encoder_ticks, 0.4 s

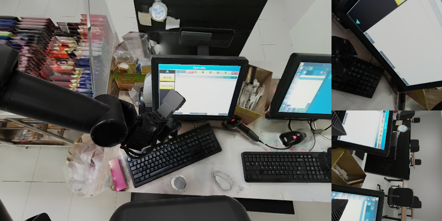R joints 41 -11 -74 -138 -41 35 63, 268 -453 391, 90 35 -28, 36 -93 -1, 103. L joints 59 152 43 -133 130 1 35, 351 -25 234, 32 -41 -85, -68 -72 9, 1. Camera 163 11 895, 35 1 -94, 3 -100 0
2518,1922,1212,480,1584,2443,2760,103,2724,3778,2540,531,3526,2057,2452,1

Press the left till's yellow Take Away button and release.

2518,1922,1212,480,1584,2443,2760,103,2678,3741,2471,599,3493,1946,2472,1
